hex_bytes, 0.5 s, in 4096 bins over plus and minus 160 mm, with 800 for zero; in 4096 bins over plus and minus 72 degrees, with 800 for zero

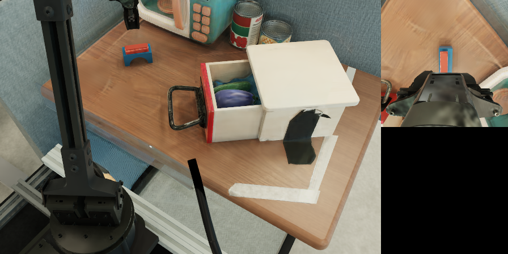R -111 396 565, 0 100 0, -20 0 98, 36. Camera 504, 0 79 61, 100 0 0

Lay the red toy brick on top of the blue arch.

done
